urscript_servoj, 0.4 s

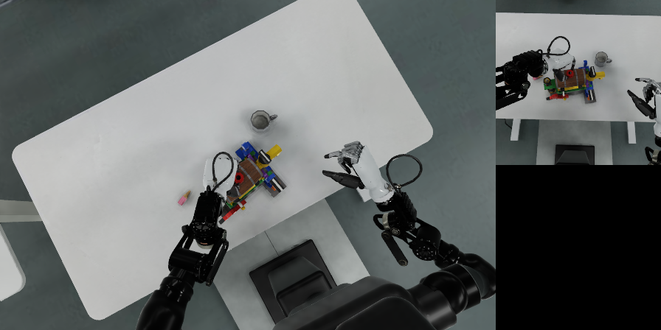R joints -16 -18 73 119 -111 -29 7, 356 -171 304, 38 90 22, 67 -43 60, 34, tips -67 131 180, -66 179 195, -65 125 143, -84 131 131, -103 137 120. L joints -103 25 24 -83 48 -6 15, 441 27 170, -27 -43 -86, 89 -45 -6, 25, tips 38 112 195, 42 172 209, 45 124 155, 66 127 146, 87 134 139. Camera 343 54 1395, 9 -5 -99, -48 -88 0
servoj([-0.2832, -0.3206, 1.2746, 2.0732, -1.9380, -0.5032, 0.1253]) # right
rq_move(157) # right
set_thumb([-0.067, 0.131, 0.180]) # right
set_index([-0.066, 0.179, 0.195]) # right
set_middle([-0.065, 0.125, 0.143]) # right
set_ring([-0.084, 0.131, 0.131]) # right
set_little([-0.103, 0.137, 0.120]) # right
servoj([-1.7890, 0.4284, 0.4200, -1.4407, 0.8375, -0.0971, 0.2538]) # left
rq_move(187) # left
set_thumb([0.038, 0.112, 0.195]) # left
set_index([0.042, 0.172, 0.209]) # left
set_middle([0.045, 0.124, 0.155]) # left
set_ring([0.066, 0.127, 0.146]) # left
set_little([0.087, 0.134, 0.139]) # left

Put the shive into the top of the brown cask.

rq_move(139) # right
servoj([-1.7923, 0.4345, 0.4208, -1.4529, 0.8397, -0.0909, 0.2582]) # left
rq_move(154) # left
